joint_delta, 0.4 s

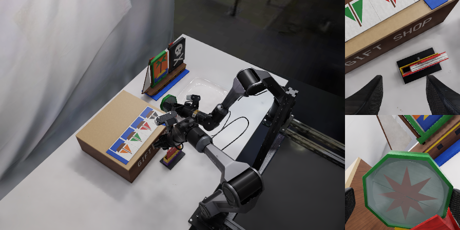R joints 55 132 -63 65 -64 20, 418 -20 87, 98 -3 -19, -16 -71 -68, 99. L joints -19 69 -50 0 50 7, 264 208 200, 42 -15 -89, -44 -90 -6, 47. Camera -109 693 1158, 36 -49 -79, -81 -59 0

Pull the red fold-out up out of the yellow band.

R538468538538486497501 L500500500500500500499
